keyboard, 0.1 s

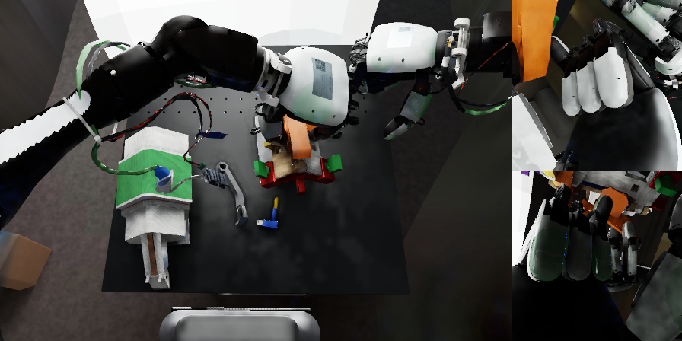R 159 573 333, -48 64 -60, 82 8 -57, 64, tips 38 116 70, 42 29 81, 23 76 1, 39 72 -12, 53 71 -25. L 49 551 288, 1 89 -45, 100 3 8, 29, tips 33 -100 76, 36 -48 83, 15 -76 10, 30 -76 -4, 44 -76 -15. Camera 700, -2 92 39, 100 3 0

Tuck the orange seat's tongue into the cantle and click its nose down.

R> z6 L> x15
